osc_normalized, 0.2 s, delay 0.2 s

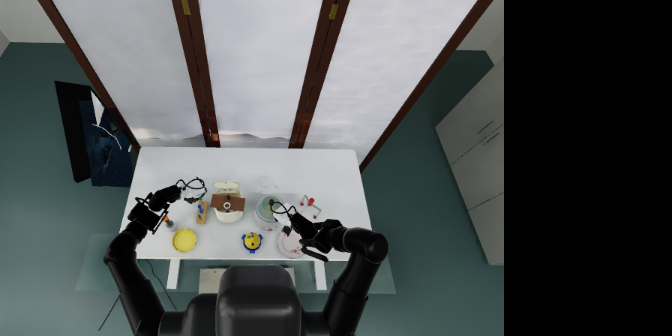R 375 -139 153, -27 30 -91, 90 43 -12, 40, tips -53 122 179, -56 183 195, -58 128 143, -77 133 132, -96 140 122. L 516 213 104, -13 -16 -98, 69 -73 3, 9, tips 38 122 197, 41 168 208, 43 126 150, 65 130 145, 85 133 139. Camera 22 -6 1269, 49 -1 -87, 0 -100 1

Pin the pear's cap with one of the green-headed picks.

[0.189, -0.262, 0.064, 0.060, -0.023, -0.096, -0.04, 0.000, 0.000, 0.000, 0.000, 0.000, 0.000, 0.000, 0.000, 0.000, 0.000, 0.000, 0.000, 0.000, 0.000, 0.000, -0.186, -0.134, 0.255, -0.007, -0.008, -0.061, 1.00, 0.000, 0.000, 0.000, 0.000, 0.000, 0.000, 0.000, 0.000, 0.000, 0.000, 0.000, 0.000, 0.000, 0.000, 0.000]
